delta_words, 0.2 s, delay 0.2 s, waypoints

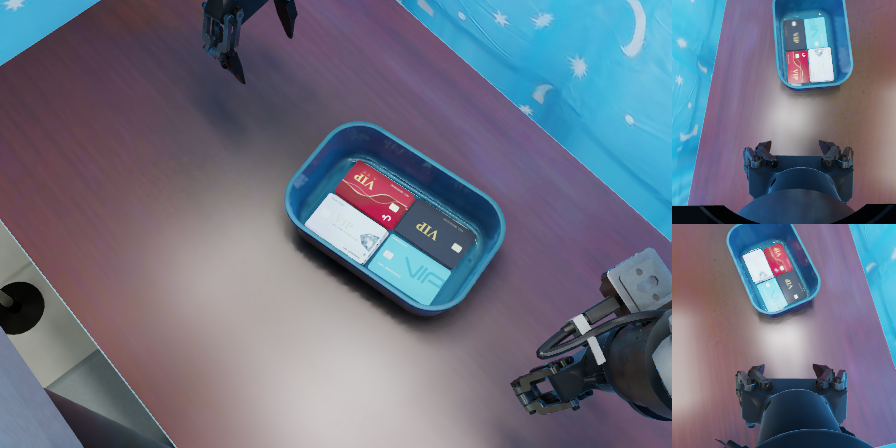R 211 726 149, -12 97 19, 86 1 51, 84. L -82 724 509, 14 98 -11, -64 0 -77, 83. Camera 846, 0 93 38, 100 0 0

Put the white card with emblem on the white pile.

R right 1 up 2 away 1 cw 1 open 1 L right 1 near 1 tipaway 0 open 1
